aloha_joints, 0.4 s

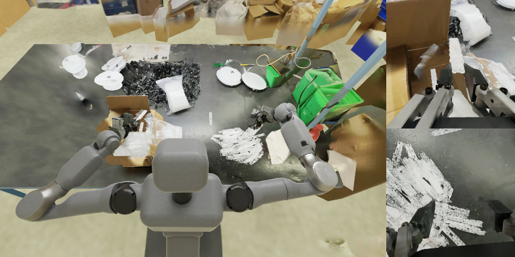R joints -134 -9 102 88 30 -17 -61, 531 -406 157, 37 33 -87, 90 -34 26, 67. L joints 113 -7 -87 -135 -104 36 -28, 471 272 253, 79 -22 -57, -26 -97 1, 18. Camera -194 -23 1252, 52 -2 -85, 0 -100 2
[1.970, -0.115, -1.519, -2.355, -1.822, 0.627, -0.494, 0.21, -2.347, -0.162, 1.779, 1.528, 0.532, -0.303, -1.059, 0.76]

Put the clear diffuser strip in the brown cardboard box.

[2.047, 0.221, -1.490, -2.164, -2.237, 0.534, -0.860, 0.13, -2.368, -0.222, 1.753, 1.306, 0.418, -0.295, -0.995, 0.92]
